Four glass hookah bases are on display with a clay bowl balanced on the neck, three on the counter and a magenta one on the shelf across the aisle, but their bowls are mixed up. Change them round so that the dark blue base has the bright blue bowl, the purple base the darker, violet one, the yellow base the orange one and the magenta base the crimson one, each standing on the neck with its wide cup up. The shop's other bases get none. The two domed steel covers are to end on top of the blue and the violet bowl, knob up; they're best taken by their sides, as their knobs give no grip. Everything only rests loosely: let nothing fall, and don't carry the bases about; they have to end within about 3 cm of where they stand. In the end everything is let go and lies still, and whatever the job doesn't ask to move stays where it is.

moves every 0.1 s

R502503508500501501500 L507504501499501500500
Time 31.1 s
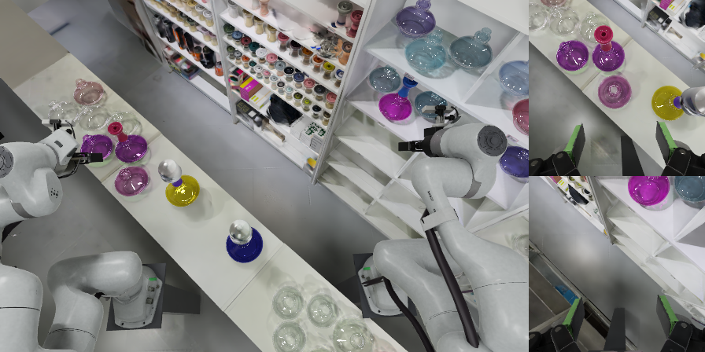C565 R624729386496588547600502505087e620683237 L359725373498587549600499504088e384683224

R504507516501502503500 L515507503498501500500
R505515530502509512500 L529515505492505500500
R505522542502516520500 L542520508486508500500
R502529548500524530500 L559527511477512500500
R500532551498529535500 L569529515471514501500
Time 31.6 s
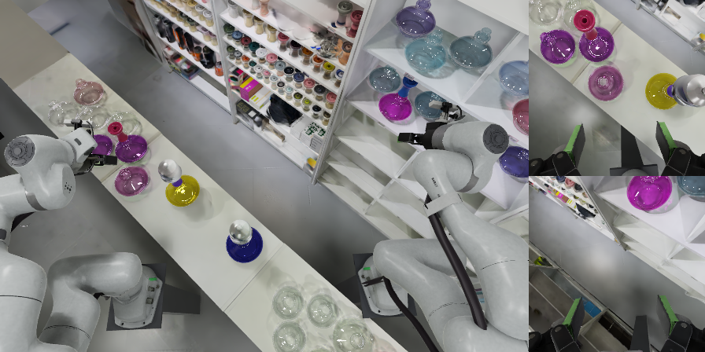C565 R625734396485585551597523490087e622676244 L370732373500593537600501496088e382678230

R497531550496532537500 L577528519466514503500
R496529549494533537500 L580528522463514504500
R497525547493535536500 L578526522464514505500
R498521546493536536500 L575524522466515505500
R501519545493537535500 L564520519471513505500
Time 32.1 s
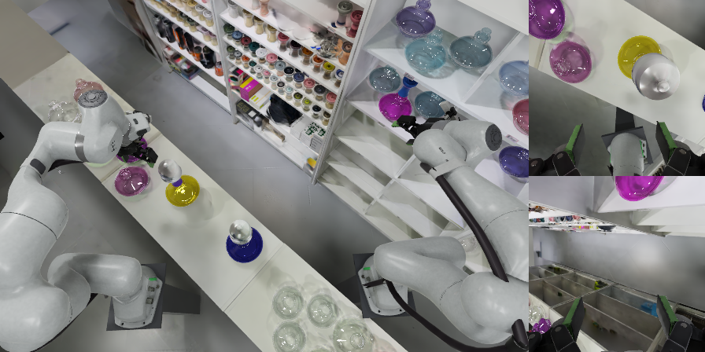C565 R623746411469578555563560451087e628665264 L397744377497600496597502477088e380660261

R502518544492537534500 L556516515476511504500
R505516543492537533500 L542511511484507502500
R506515542493538532500 L531508508490504501500
R509513540494537531500 L519501504495502500500
R510512538495536530500 L510496500
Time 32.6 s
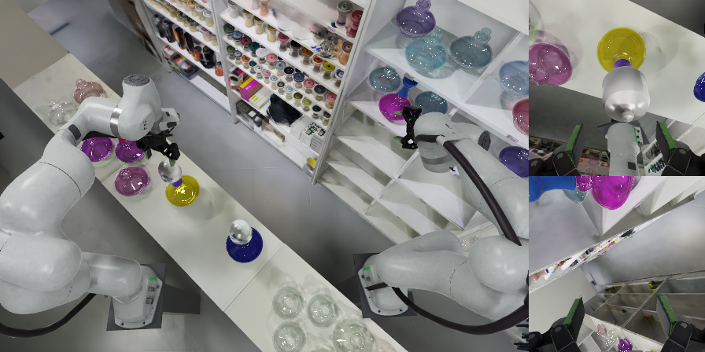C565 R623753424465568564505570428087e633660280 L410751382493597479595500468088e383656284

R512508535495533527500 L506492498
R513506533496531525500 L505491497
R514503531497528523500 L505492497
R514502529499527522500 L504493497
R516501528500525520500 L504494498
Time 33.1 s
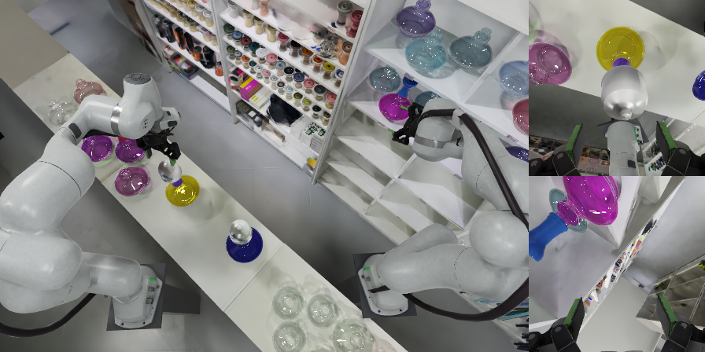C565 R626755433469560573455559433087e636659293 L410750382492597478595500468088e383656284

R518501527500525519500 L503496498
R520500527501525520500 L502498498
R521500528501526521500 L501499499
R522499529503527523500
R524498530504529525500
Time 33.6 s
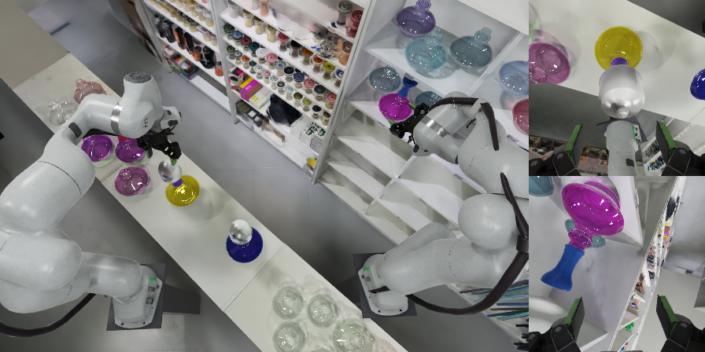C565 R631756440478552582420539454087e632658301 L411749381493597478595500468088e383656284

R527497530506530526500
R531496530508531528500
R536495531509530527500
R539495531509529525500
R536496529507521519500
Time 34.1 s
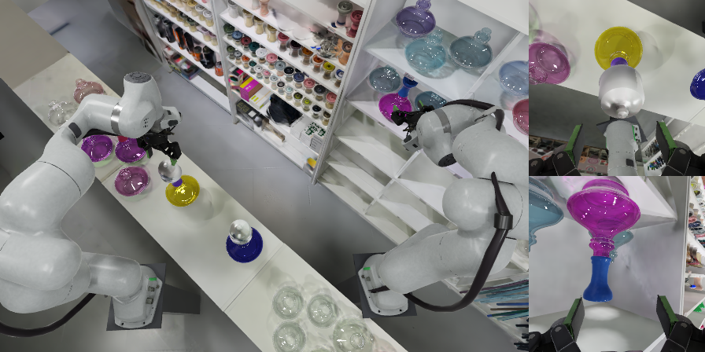C565 R640755449494540591401509490087e626658309 L411749381493597478595500468088e383656284

R530497528505514513500
R521498521503508507500
R514499515501506504500
R509499510501504502500
R508499507501503502500
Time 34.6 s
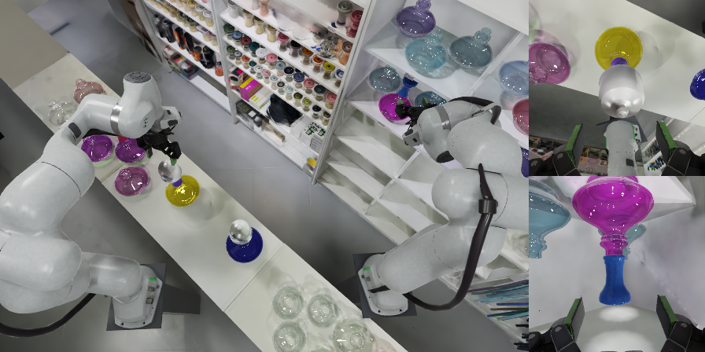C565 R644755454498538592400502497087e622658314 L411749382493597478595500468088e383656284

R507498506501503502500
R506498506501503502500
R506498505
R504500504
R502501503
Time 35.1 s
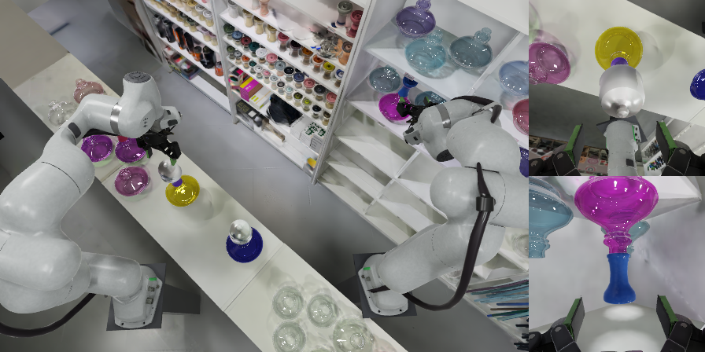C565 R646754455500538593400500500087e622658315 L411749382493597478595500468088e383656284

hold
hold
hold
R498499499
R498498499
R499499499
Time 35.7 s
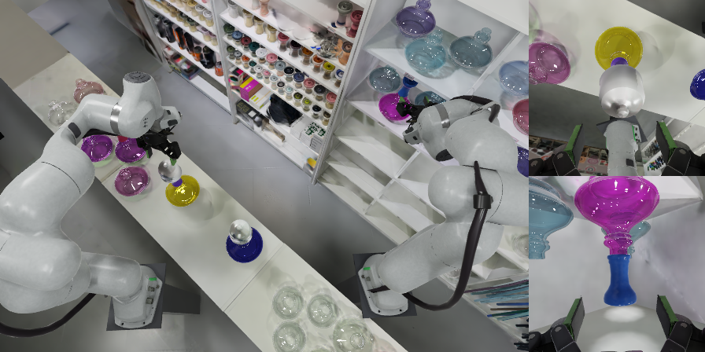C565 R646754456500538593400500500087e621659316 L411749382493597478595500468088e383656284

R499499499
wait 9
L501510499
L503520499
L504528499
L506533502
L506531503
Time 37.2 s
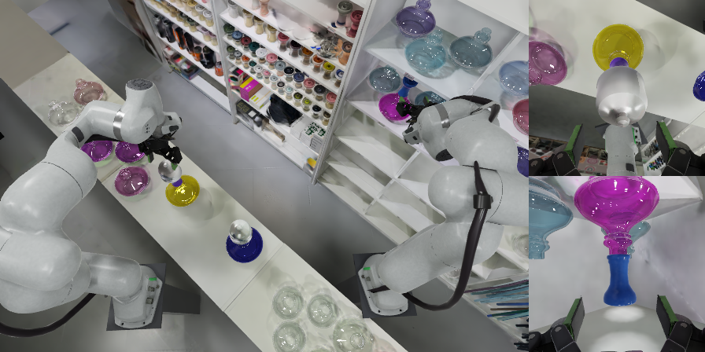C565 R646754456500538593400500500087e621659316 L411755380493597477595499468088e383656284

L506528505
L506524506
L506521507
L507519508
L507518508
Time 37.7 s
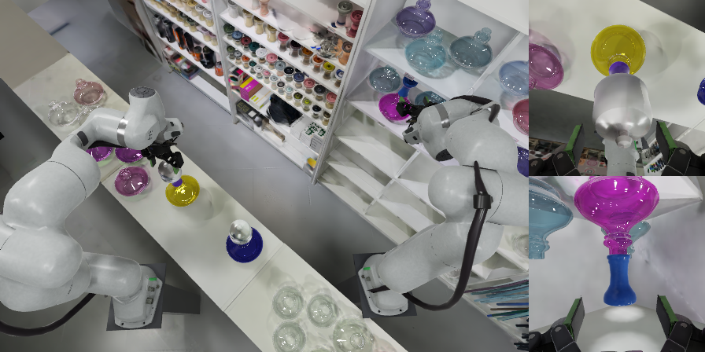C565 R646754456500538593400500500087e621659316 L410762379493597478595499468088e383656285

L507518508
L507518507
L506518507
L506518507
L506516507
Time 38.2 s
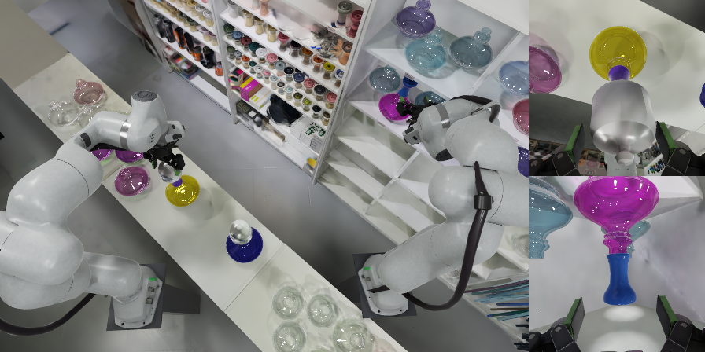C565 R646754456500538593400500500087e621659316 L410766379494597477595499468088e383656287

L506515507
L507512508
L507509508
L507507508
L506507507
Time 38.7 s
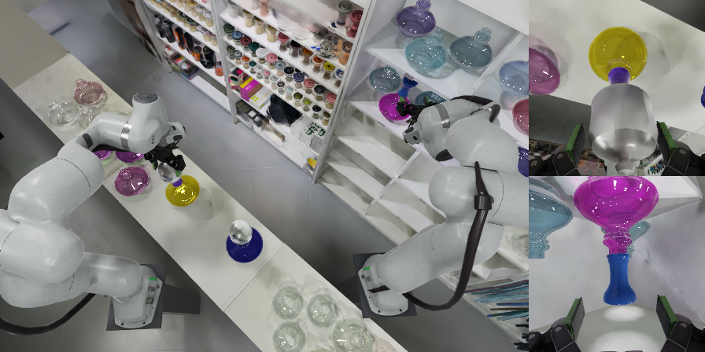C565 R646754456500538593400499500087e621659316 L410768379494597477595499468088e383656288

L506506507501500501460
L506506507501500501460
L505504507501500501460
L503502506500500501460
L502501505500500501460
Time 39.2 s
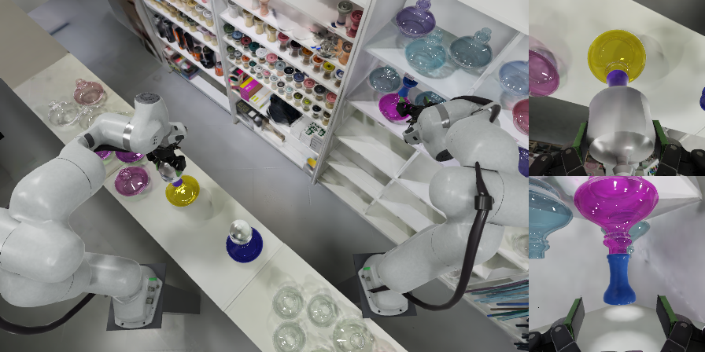C565 R646754455500538593400500500087e621659315 L412768380493597478595499469077e383656288

L501500505500500501460
L501499505
L501498505
L501489505
L501479505
L495475512
L489473517
L476480529499499501490
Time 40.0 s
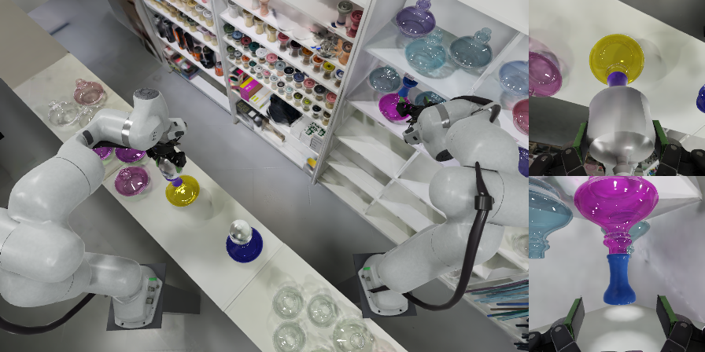C565 R646754455500538593400500500087e621659315 L412764383494598480595499469077e383657289

L465488540499497501490
L454508554498496502490
L449525564497496502490
L454548566497496502490
L461564565498496502490
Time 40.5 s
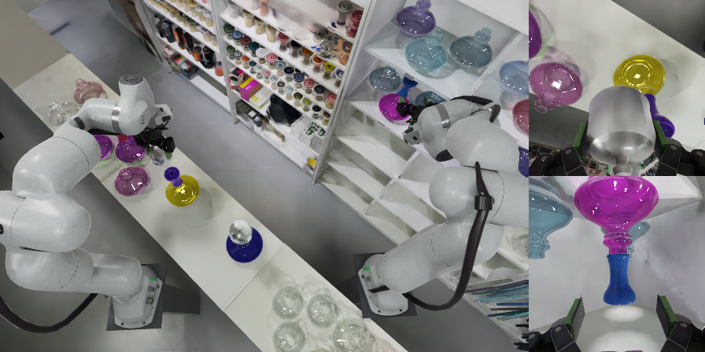C565 R646754455500538593400500500087e621659315 L399771399497598479598499479077e382659303

L472577556498496502490
L480582548498496502490
L486580539499495502490
L488577533499494503490
L489565526500495503490
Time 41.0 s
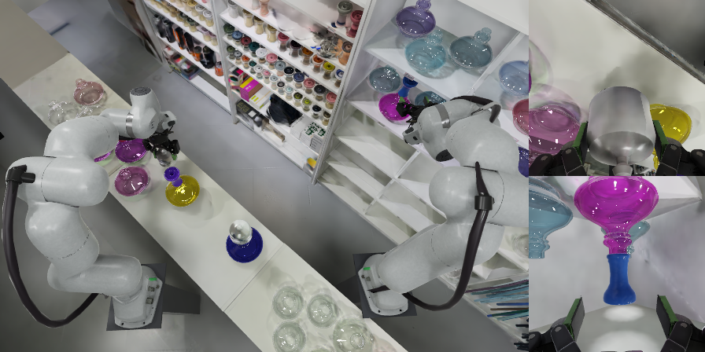C565 R646754455500538593400500500087e621659315 L395803412500597477599497488077e382670329

L490555522500497503490
L490539517501499503490
L490527514501500503490
L489512512501501503490
L489501510501501503490
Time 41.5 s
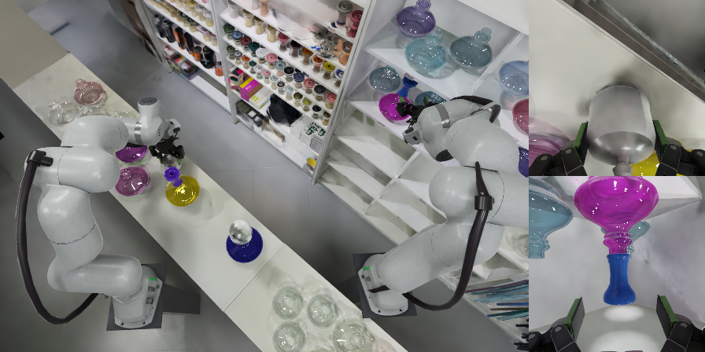C565 R646754455500538593400500500087e621659315 L395819415501597476600497491077e382678340

L489495509501501503490
L489493508501501503490
L489494507501502503490
L489495506501502503490
L491495504500501503490
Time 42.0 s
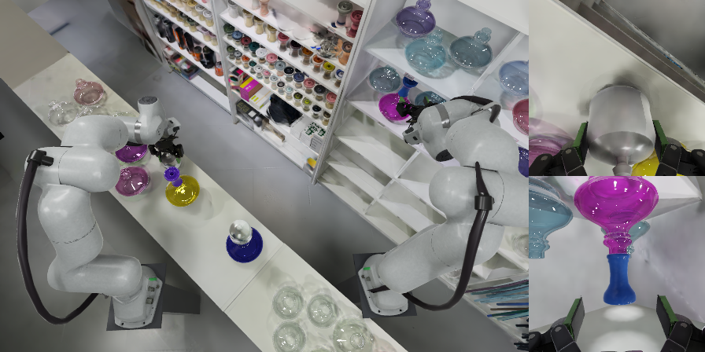C565 R646754455500538593400500500087e621659315 L393819417499597478600498490077e382678340

L494496502
L497497500
L499498498
L500499497
L500499498
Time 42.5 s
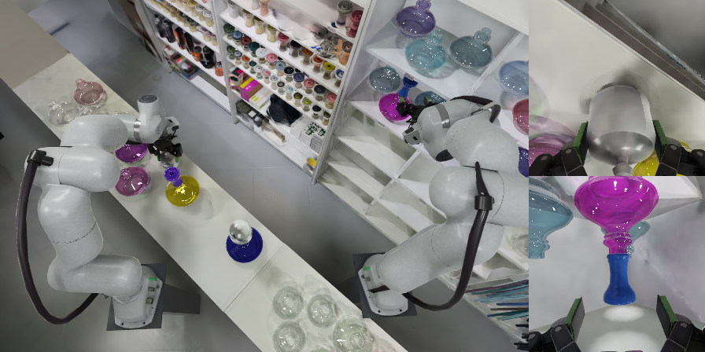C565 R646754455500538593400500500087e621659315 L392818417498597477600500490077e382678340

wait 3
L500503498
L500507497
L499509495
L499510494
L499510494
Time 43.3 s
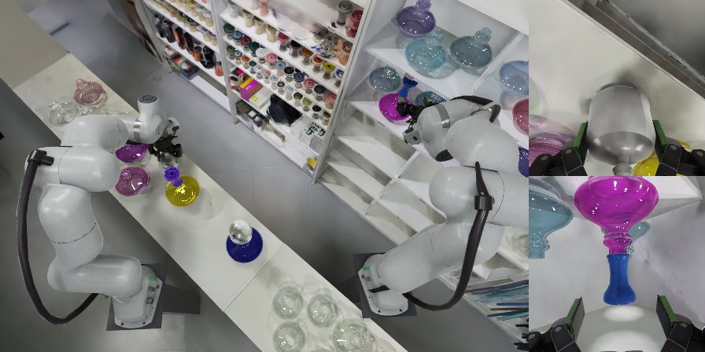C565 R646754455500538593400500500087e621659315 L392819416498597476600500490077e382679340

L499509496
L499507497
L499506498
L499506498
L499506498
L500507498
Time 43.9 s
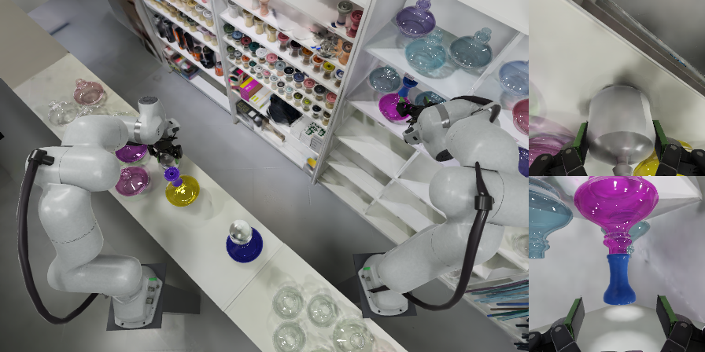C565 R646754455500538593400500500087e621659315 L392820416498597476600500490077e382679341

L500507499
L500506500
L500505501
L500504501
L500503501
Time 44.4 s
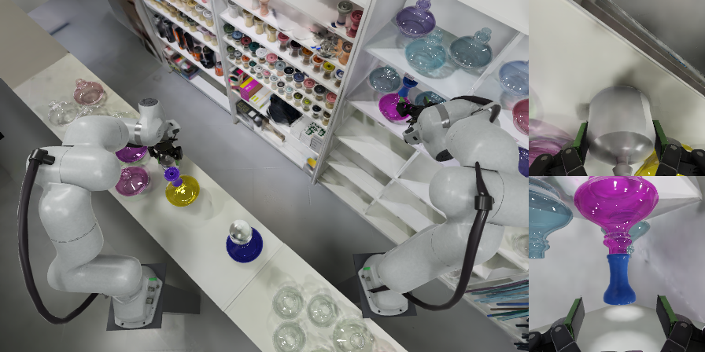C565 R646754455500538593400500500087e621659315 L392821415498597476600500490077e382679341

L500502501501500500514
L500501501501500500511
L500500501501500500511
L500499501501500500509
L500491500
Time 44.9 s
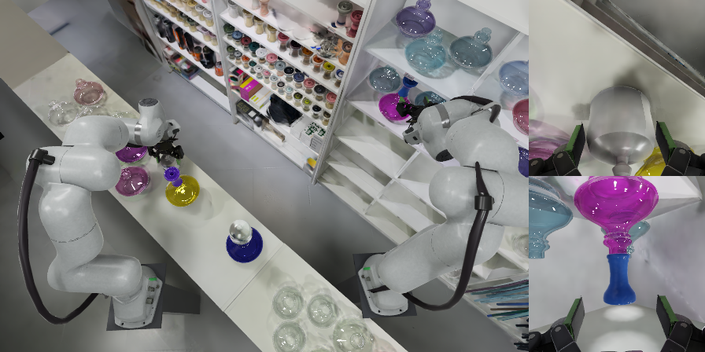C565 R646754455500538593400500500087e621659315 L392821416498597477600500490087e382679341

L500482500
L500465500
L500449499
L493431496499498500500
L486418495499495500500
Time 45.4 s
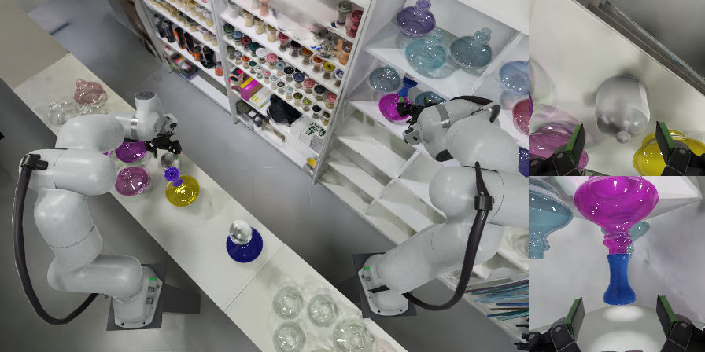C565 R646754455500538593400500500087e621659315 L391809417497598478600501491087e381674335

L473414496499492499500
L463415497499489498500
L455421500499488497500
L452428503499487496500
L450437511498487496500
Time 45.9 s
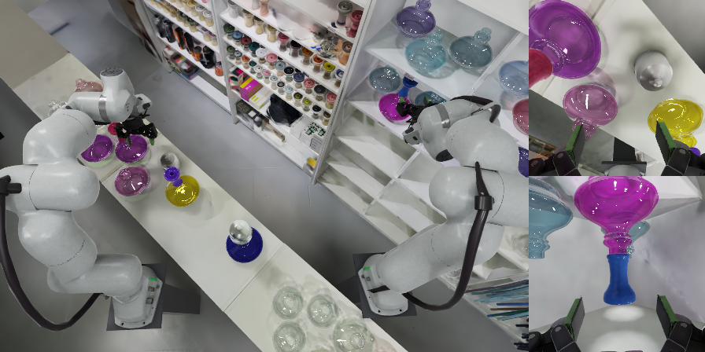C565 R646754455500538593400500500087e621659315 L372780417496598479600505504087e377666323

L450444518498487495500
L453458528498489494500
L456470536499490494500
L465487540498493493500
L473500542498495493500
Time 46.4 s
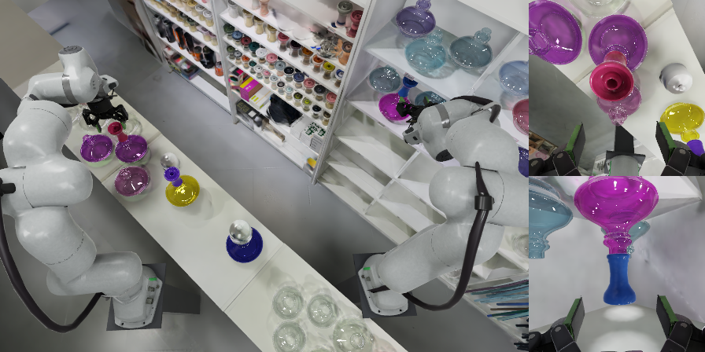C565 R646754455500538593400500500087e621659315 L350765425499598480598505520087e372667324

L485511537497498493500
L493515531498500493500
L502511521498502493500
L507504513499502493500
L509498507499502493500
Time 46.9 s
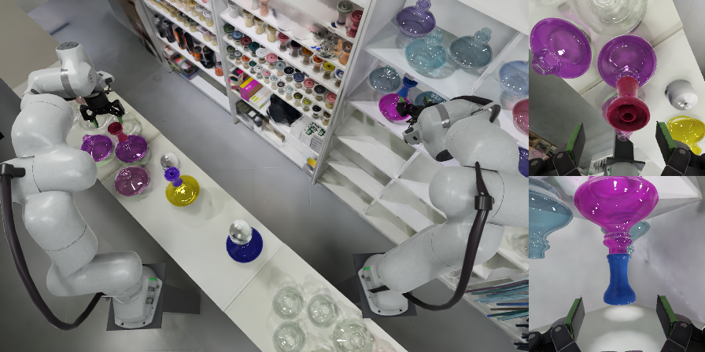C565 R646754455500538593400500500087e621659315 L344770432500598478597506523087e369674334

L510494504499502493500
L510494503499502493500
L510495503499502493500
L507497503499502495500
L504500503500502497500
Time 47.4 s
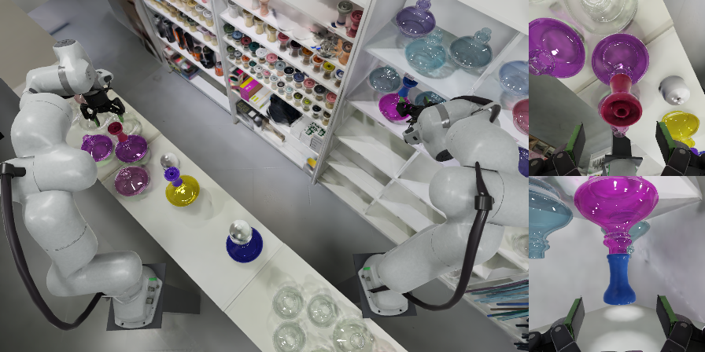C565 R646754455500538593400500500087e621659315 L346768433504597478598501522087e369674334

L502502502
L501502501
hold
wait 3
L500505499
L500511498
